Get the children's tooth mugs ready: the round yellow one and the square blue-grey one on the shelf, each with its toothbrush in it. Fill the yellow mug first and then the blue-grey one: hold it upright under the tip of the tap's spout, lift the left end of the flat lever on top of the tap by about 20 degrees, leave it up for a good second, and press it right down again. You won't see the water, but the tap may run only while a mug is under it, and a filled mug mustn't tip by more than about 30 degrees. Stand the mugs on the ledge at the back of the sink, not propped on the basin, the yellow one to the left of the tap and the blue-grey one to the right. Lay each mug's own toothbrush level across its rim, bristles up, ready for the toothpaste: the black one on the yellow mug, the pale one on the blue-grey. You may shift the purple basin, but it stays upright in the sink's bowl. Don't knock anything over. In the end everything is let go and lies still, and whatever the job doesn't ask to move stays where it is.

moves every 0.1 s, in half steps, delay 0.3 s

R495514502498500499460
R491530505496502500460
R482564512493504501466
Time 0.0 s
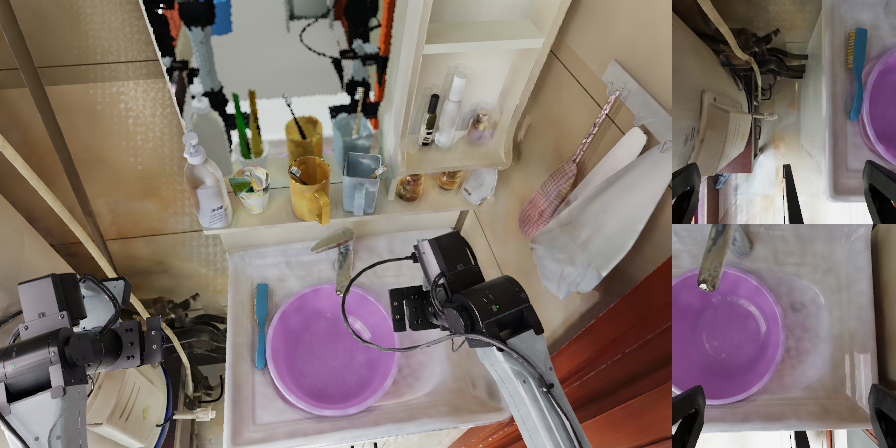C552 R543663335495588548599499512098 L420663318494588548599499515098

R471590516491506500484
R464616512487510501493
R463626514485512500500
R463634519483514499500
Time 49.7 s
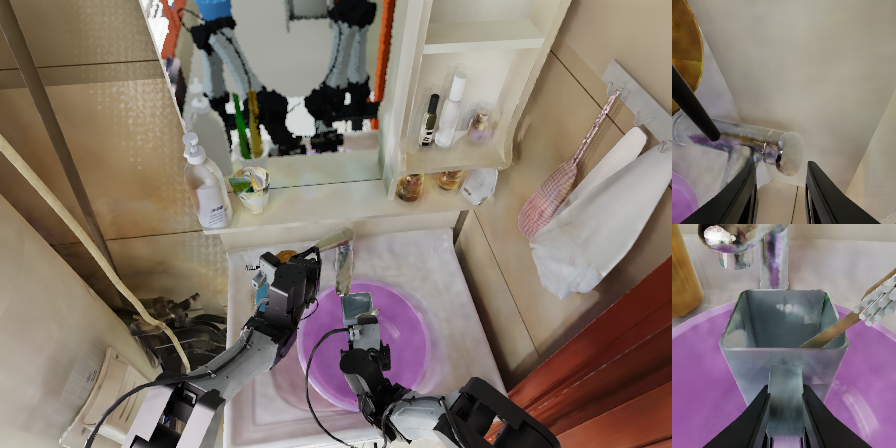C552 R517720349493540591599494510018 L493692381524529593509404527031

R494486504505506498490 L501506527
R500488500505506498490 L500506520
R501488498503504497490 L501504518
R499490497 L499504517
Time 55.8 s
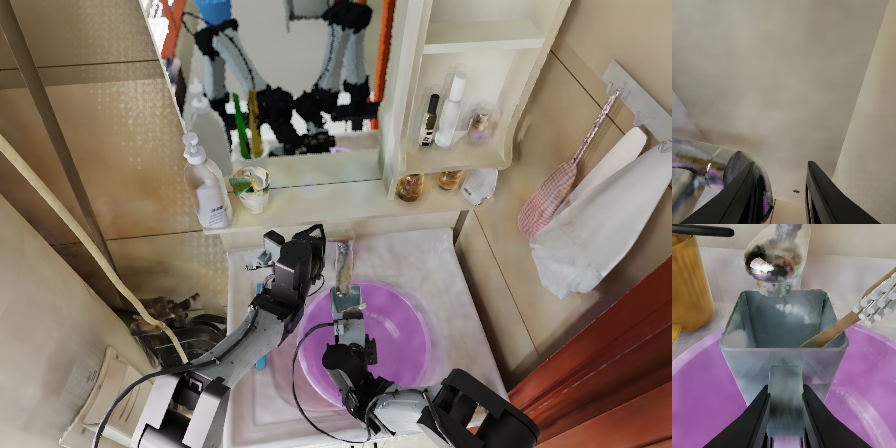C552 R512718352496537593599491508018 L495682390522523595506403522031

L499632493479502508500
L499642493476502509500
L499636493474502510500
L499622493476502509500
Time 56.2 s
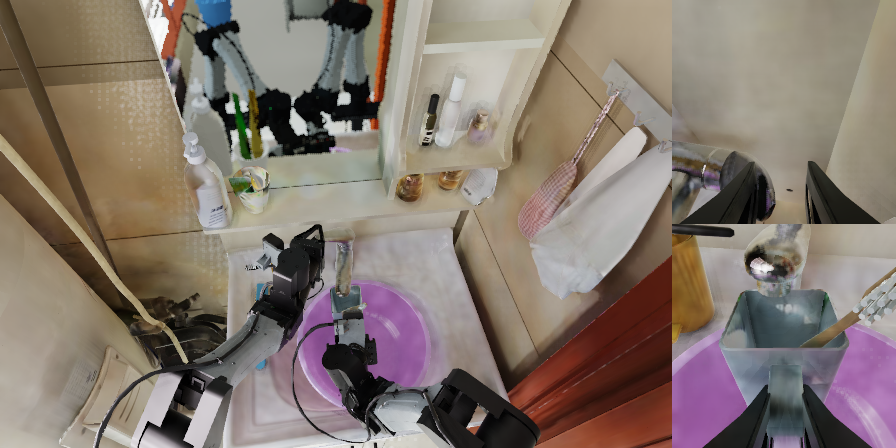C552 R512718352496537593599491508018 L495683389523517596503402517031

L499608493477502507500
L499606493476502509500
L499608493476502509500
L499608493476502509500
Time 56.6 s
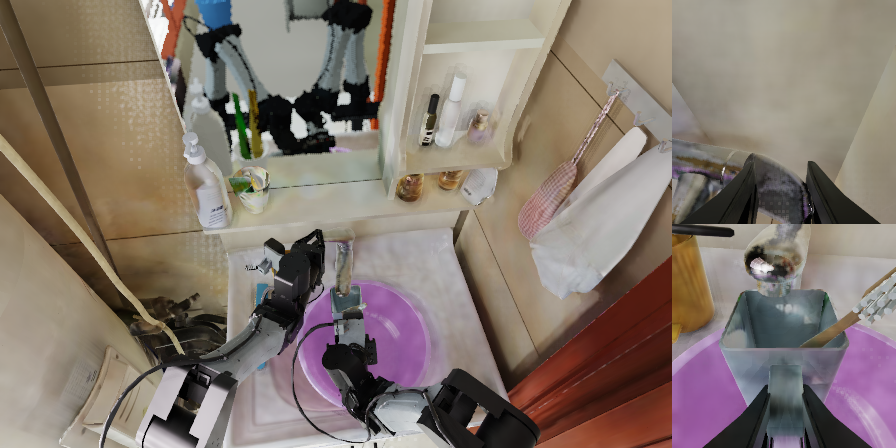C552 R512718352496537593599491508018 L495687389523518596504402518031

L498580490479502508500
L501546492482504507500
L501504478488504503500
L499476467496504500500
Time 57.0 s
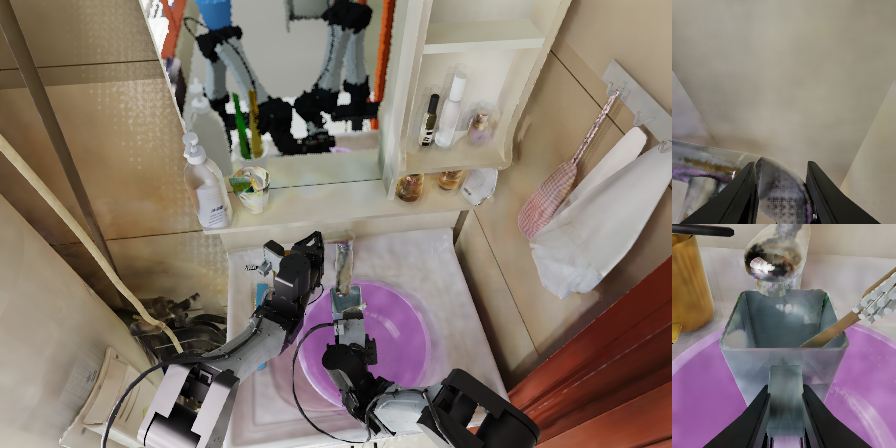C552 R512718352496537593599491508018 L494691389521521595505402521031

L494466445
L486464428
L488462429
L494458436
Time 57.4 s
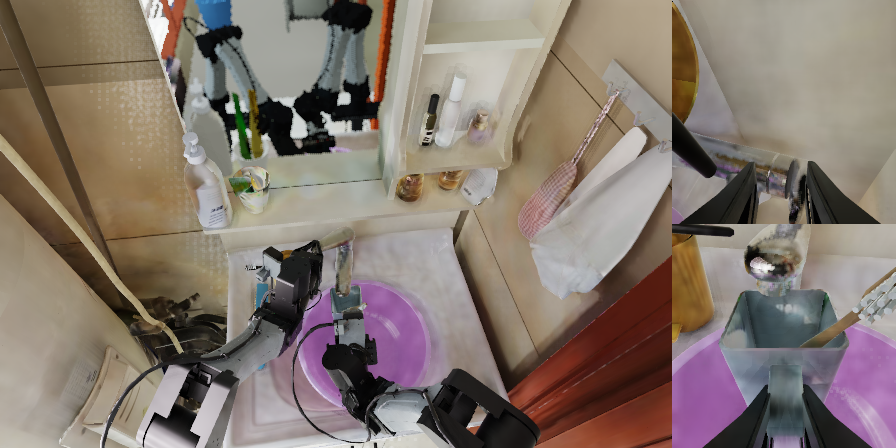C552 R512718351496537593599491508018 L492695386520529594508404528031

L503458460504502495500
L505456478507502494500
L505456489509502495500
L504460491507500494500
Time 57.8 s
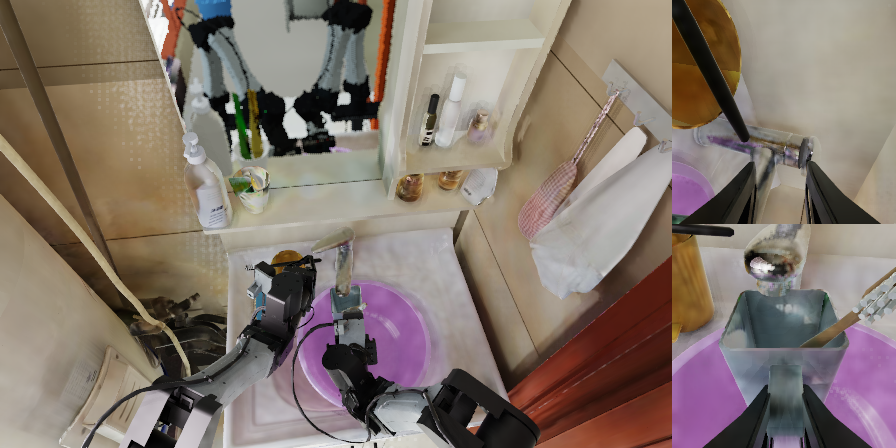C552 R512718351496537593599491508018 L489695377521532593509405530031

L504458491507500494500
L505454494509500495500
L505462494507500494500
L502478496
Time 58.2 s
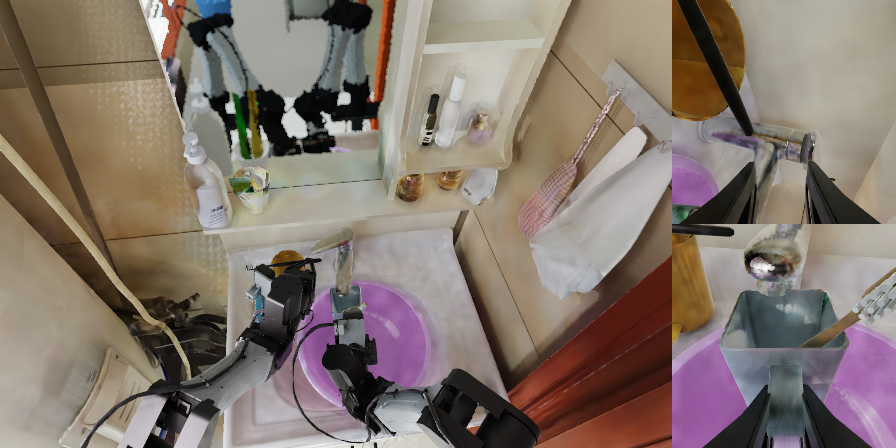C552 R512718351496537593599491508018 L489695375521532592510405531031

L500492500
hold
hold
R515500496501502503490 L489498495503504503500
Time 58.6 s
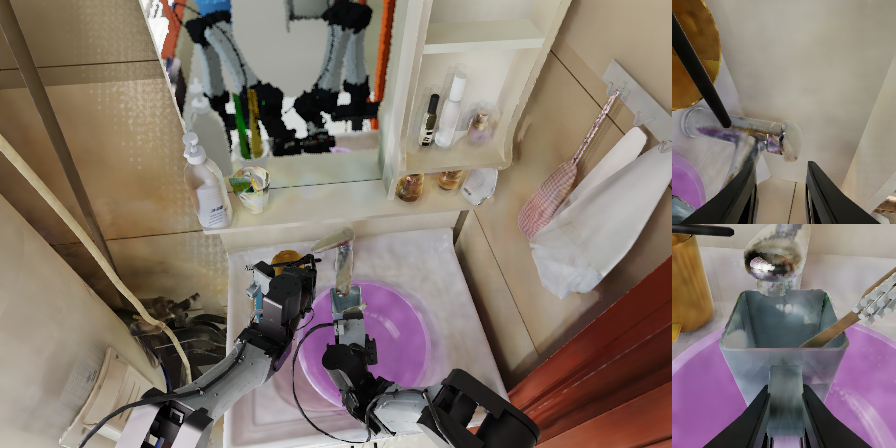C552 R512718351496537593599491508018 L490690374522529593508404528031

R529500493 L479498488506510507500
R548500491499502506490 L452498474512524516500
R561498492499504508490 L432496465517534525500
R568496491499502508490 L413498455522544534500
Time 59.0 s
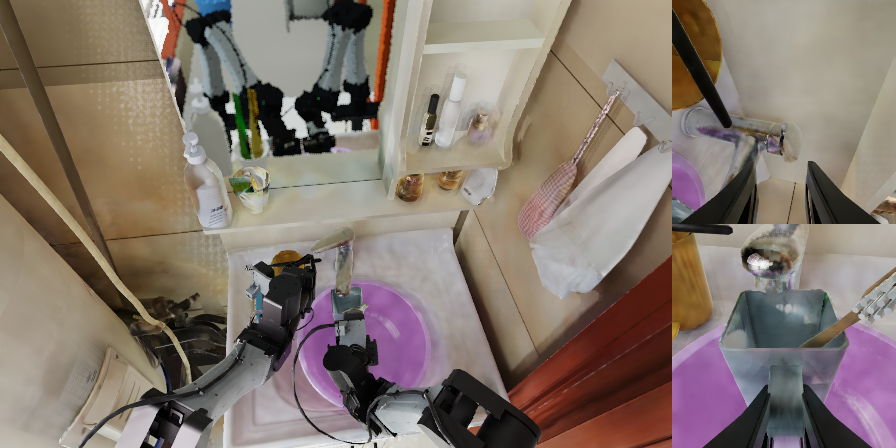C552 R513719351496537593599491508018 L490690373523529593507404528031

R566496490499502508490 L416498447526556540500
R554474491499500508490 L422500439527564543500
R544452494499498506490 L428500435529568543500
R529420500502496505490 L433498429531572544500
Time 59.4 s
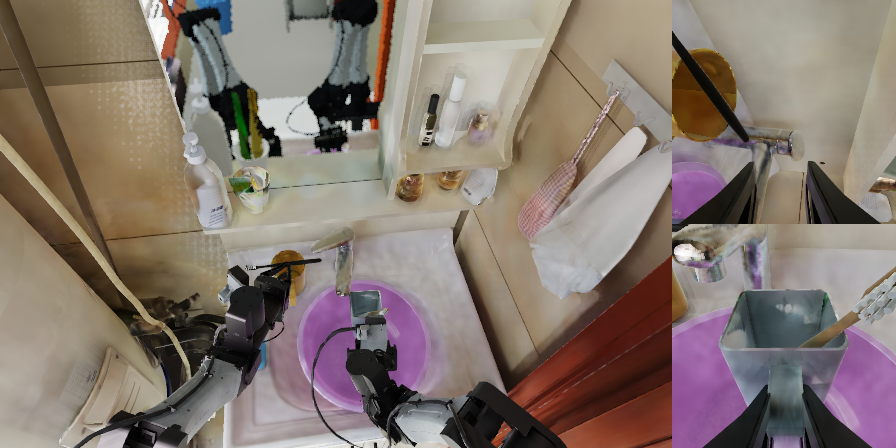C552 R524718348498538593600495504018 L476690368530524592519404519031

R518400504505496504490 L435498425532574545500
R516392523508492506490 L445498427532572541500
R517376545514490508490 L454492431535568535500
R533404567512484508490 L474476451536556527500
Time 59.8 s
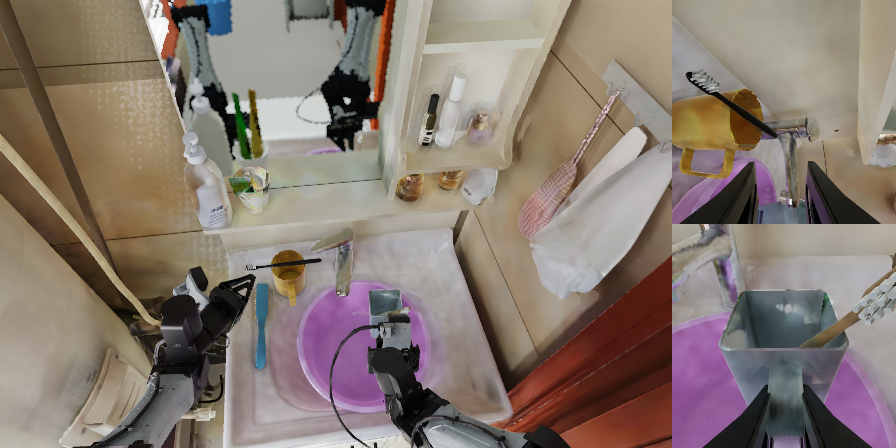C552 R533711346499540592600496503018 L457690360547524585539408504031

R542436582511476505490 L484464471539546522500
R544468592508470501490 L496470485530532516500
R536488595506462501490 L498478495524520511500
R531496597506458501490 L497484501517512505500
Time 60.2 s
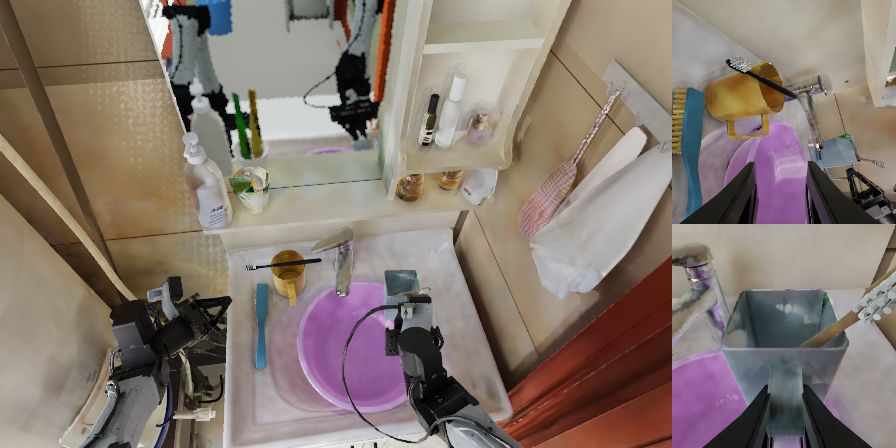C552 R542697352499535594600499502018 L448692351564527572550414487031

R531496597506456501490 L494488504512508503500
R523504591510458502490 L491490505510506502500
R518514582513462501490 L491490505510506502500
R505536563513470501490 L493494506508504501500
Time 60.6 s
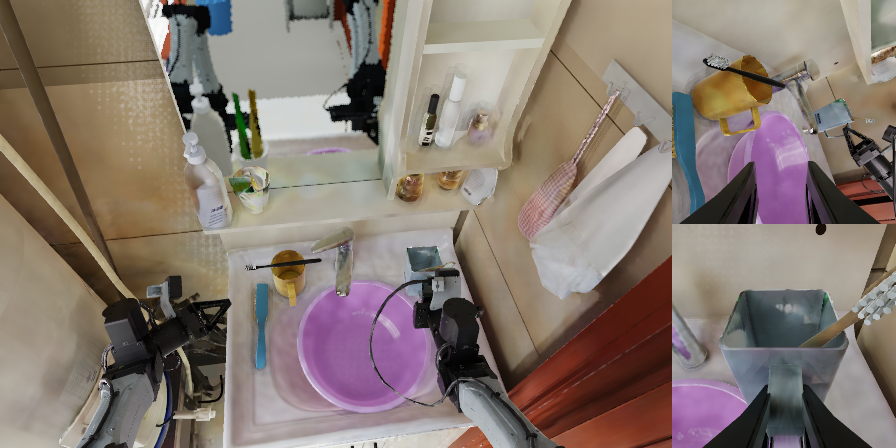C552 R556697367492533594600500509018 L448690349569524568552418477031

R500552550512476503490 L496498505
R496562540510482502490 L498504504
R499572532505488502490 L498502504
R497562523502492501490
